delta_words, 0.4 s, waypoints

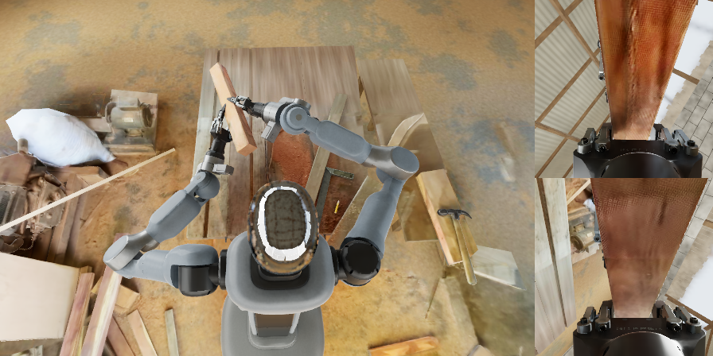R -121 804 761, -72 36 59, -55 -81 -18, 48. L -137 819 741, 26 -38 89, 55 81 18, 48. Camera 1205, 0 88 48, 100 -1 0

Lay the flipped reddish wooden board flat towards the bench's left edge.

R left 1 down 8 near 5 tipnear 6 ccw 1 tipleft 18 close 44 L right 1 up 1 near 5 tipnear 6 ccw 1 tipleft 17 close 44
